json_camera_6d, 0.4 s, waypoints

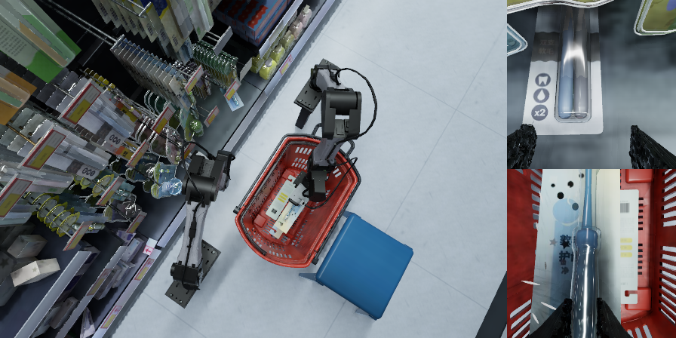R 195 97 1211, -14 48 86, -82 -55 17, 18. L -223 -21 1290, -58 -30 76, 58 -80 12, 63. Camera 1488, 0 -19 -98
{"right": {"position": [0.195, 0.097, 1.211], "rotation": [-0.556, 0.684, -0.472, -0.819, -0.547, 0.172], "gripper": 0.018}, "left": {"position": [-0.223, -0.021, 1.290], "rotation": [-0.575, -0.513, -0.638, 0.582, -0.804, 0.122], "gripper": 0.063}}

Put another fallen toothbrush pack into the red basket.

{"right": {"position": [0.194, 0.134, 1.268], "rotation": [-0.521, 0.695, -0.494, -0.846, -0.496, 0.195], "gripper": 0.013}, "left": {"position": [-0.234, -0.012, 1.285], "rotation": [-0.538, -0.517, -0.666, 0.551, -0.813, 0.187], "gripper": 0.062}}
